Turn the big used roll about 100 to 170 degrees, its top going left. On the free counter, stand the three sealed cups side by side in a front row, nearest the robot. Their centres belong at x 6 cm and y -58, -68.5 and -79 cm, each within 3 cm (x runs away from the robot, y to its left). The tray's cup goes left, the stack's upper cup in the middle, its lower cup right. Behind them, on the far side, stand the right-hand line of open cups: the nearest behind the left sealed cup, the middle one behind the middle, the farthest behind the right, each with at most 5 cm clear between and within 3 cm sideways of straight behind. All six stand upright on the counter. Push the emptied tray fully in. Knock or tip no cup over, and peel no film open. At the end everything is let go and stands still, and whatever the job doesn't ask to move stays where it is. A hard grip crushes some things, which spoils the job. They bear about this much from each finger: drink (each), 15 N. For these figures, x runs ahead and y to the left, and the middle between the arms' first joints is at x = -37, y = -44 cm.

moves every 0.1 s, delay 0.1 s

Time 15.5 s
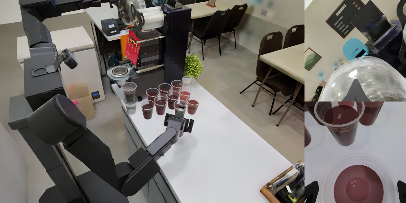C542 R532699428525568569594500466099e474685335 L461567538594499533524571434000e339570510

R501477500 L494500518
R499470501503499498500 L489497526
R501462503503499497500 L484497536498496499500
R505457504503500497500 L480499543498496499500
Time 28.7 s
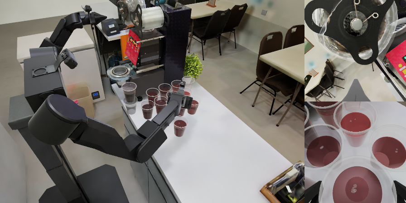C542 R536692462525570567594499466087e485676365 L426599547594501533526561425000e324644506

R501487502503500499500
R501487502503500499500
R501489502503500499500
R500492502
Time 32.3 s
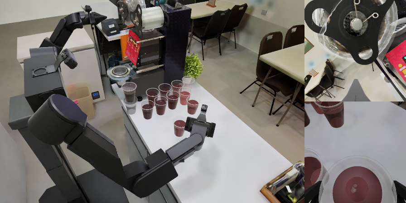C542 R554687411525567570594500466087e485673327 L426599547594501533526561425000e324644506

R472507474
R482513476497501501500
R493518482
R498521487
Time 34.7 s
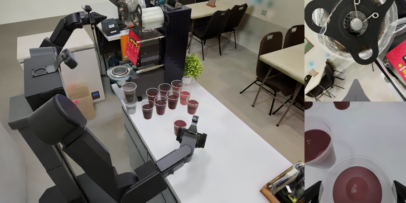C542 R545698405526566570594499466087e477678320 L426599547594501533526561425000e324644506

R500502499
R500502499
hold
hold
R499502499
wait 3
R499501499500500501514
R499500500500500501513
R499483500500500500508
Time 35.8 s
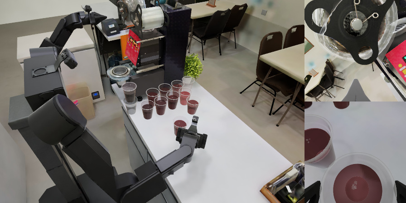C542 R545698404526567570594499466098e477678319 L426599547594501533526561425000e324644506

R499466499
R490451509503498497500
R481446518503497496500
R473455526504496496500
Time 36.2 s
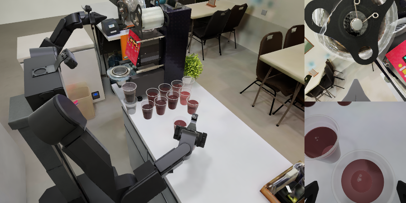C542 R540690403523571566594502465099e477678319 L426599547594501533526561425000e324644506

R470467531505496496500
R465476534505495497500
R474484526505496498500
R473488523503496499500
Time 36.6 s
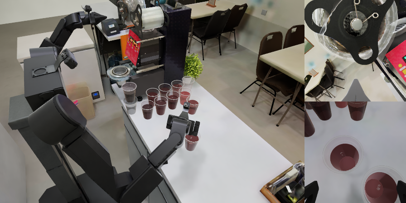C542 R532682411524568569595499468099e476679321 L426599547594501533526561425000e324644506

R470487524502497500500e500503507
R461483533504495499500e500504510
R471487523503494498500
R474486521503496499500
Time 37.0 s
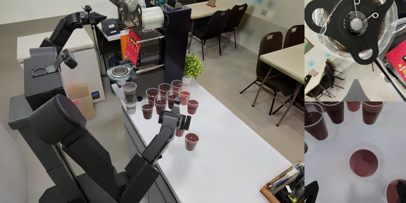C542 R523679417522568570595499470099e475681323 L426599547594501533526561425000e324644506

R470487524502497500500
R459483533504494499500e501505516
R471485525504495499500e505498507
R474485519503496498500
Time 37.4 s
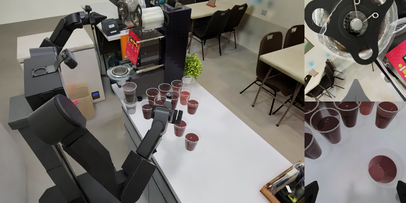C542 R512678424519569570596501473099e475682327 L426599547594501533526561425000e324644506

R474482520502498498500
R464478528503495498500e506501519
R471480526505494499500e510496513
R475479521504495497500
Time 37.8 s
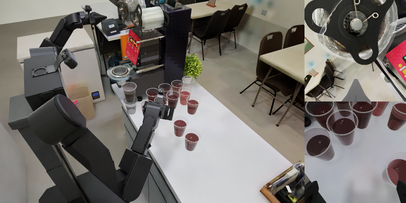C542 R502678430517570569597501475099e475683330 L426599547594501533526561425000e324644506

R476477522504497497500
R465474530505495498500e510498527
R473477525505495499500e514493519
R477476521504495496500
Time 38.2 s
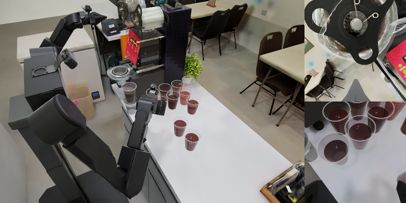C542 R493675436516569570597501477099e477683336 L426599547594501533526561425000e324644506

R475478522503497498500
R462475530504494499500e510497533
R472475524506495498500e515490522
R477476519504495496500
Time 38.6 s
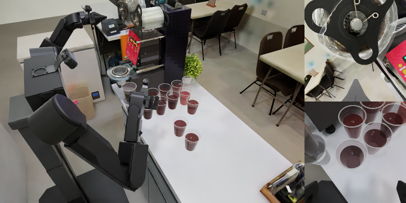C542 R484671443514569571598501479099e479682343 L426599547594501533526561425000e324644506

R474480520502497498500
R463476528504494499500
R471476523506494499500e514488527
R476477520505496498500e518483524
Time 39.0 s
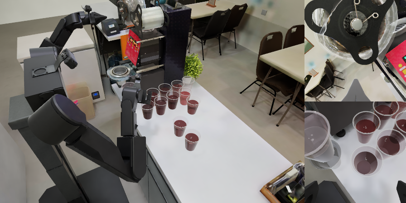C542 R475669449513568572598503480099e480681351 L426599547594501533526561425000e324644506

R477480516501496496500
R472480519503496498500
R470479521505495500500
R476480517504495499500e514483525
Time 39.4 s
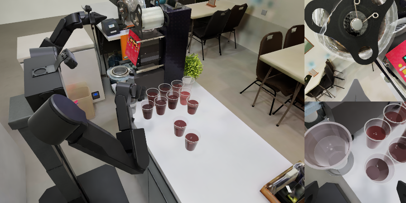C542 R468667454513569571598501482099e484678359 L426599547594501533526561425000e324644506

R483481514504497499500e520477520
R486481511503496496500
R488486507502497498500
R486487508502496499500e511484514
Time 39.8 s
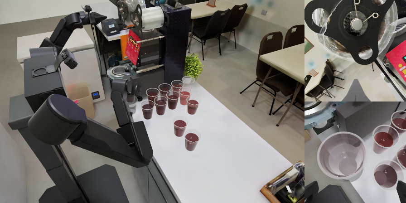C542 R464665457513569571599500483099e487673365 L426599547594501533526561425000e324644506

R486484510504497499500e514480516
R488483509503496497500
R488486507502497499500
R488486507503497500500
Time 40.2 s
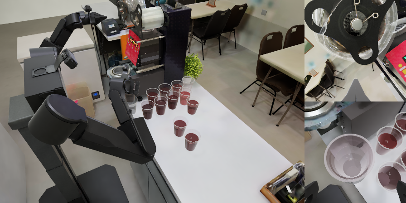C542 R462665458512569571599500483099e490669367 L426599547594501533526561425000e324644506

R490485507504497499500e511483512
R493486505503497499500e512482509
R495486503502496497500
R498490501
